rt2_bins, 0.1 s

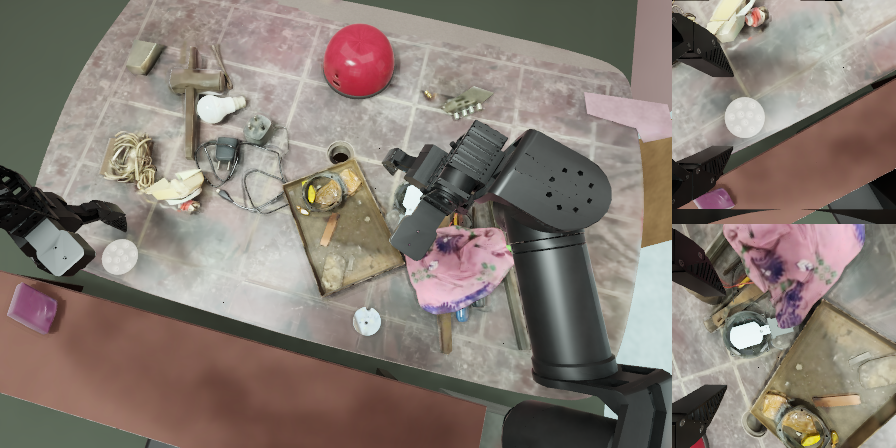R 547 -245 93, 25 3 -97, 30 95 11, 103. L 301 286 74, 0 0 -100, -86 50 -1, 87. Camera 270 -168 761, 25 8 -97, 25 -97 -1

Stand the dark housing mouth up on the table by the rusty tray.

0 127 127 120 122 129 130 13 128 128 128 128 128 128 49
